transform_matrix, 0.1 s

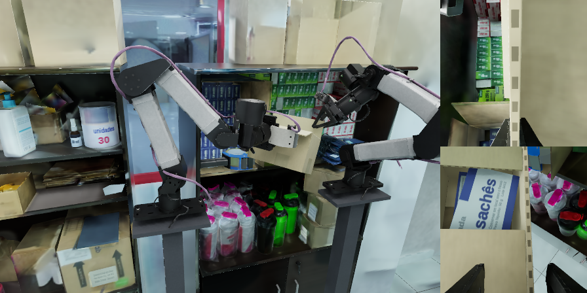R 90 -205 228, 41 60 -68, 61 -74 -28, 40. L 66 -36 237, 64 -77 -6, 0 7 -100, 3. Camera -695 352 460, 91 -25 -33, -26 -97 1
right matrix: 0.674 0.614 0.412 0.090 0.304 -0.738 0.603 -0.205 0.674 -0.281 -0.683 0.228; gripper: 0.040
left matrix: -0.771 -0.004 0.637 0.066 -0.636 0.069 -0.769 -0.036 -0.041 -0.998 -0.056 0.237; gripper: 0.003

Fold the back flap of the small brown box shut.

right matrix: 0.746 0.566 0.352 0.087 0.191 -0.688 0.701 -0.189 0.638 -0.455 -0.621 0.243; gripper: 0.060
left matrix: -0.770 -0.003 0.638 0.066 -0.636 0.069 -0.768 -0.036 -0.042 -0.998 -0.056 0.237; gripper: 0.000
